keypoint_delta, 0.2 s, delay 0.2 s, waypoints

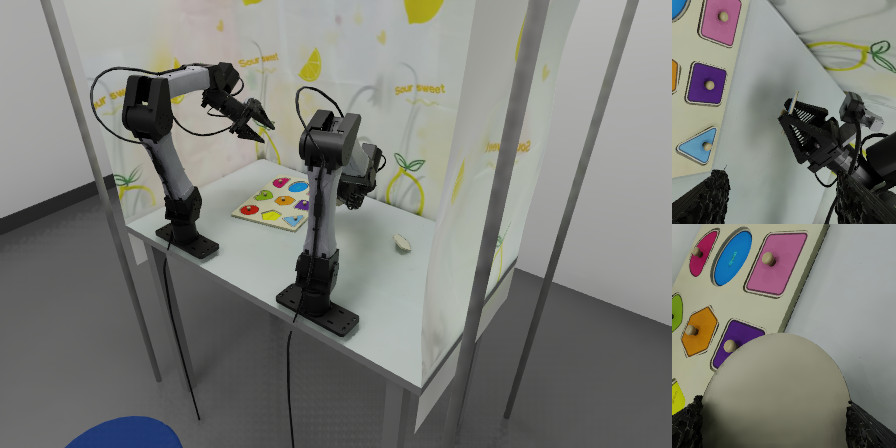R 1 707 1247, -40 60 69, 84 54 3, 59. L -204 545 1326, 77 64 2, 64 -77 -4, 52. Camera 787, 0 54 84, 100 0 0

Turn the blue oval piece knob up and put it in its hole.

R518482490528444533439421530 L544545523502482480536458444
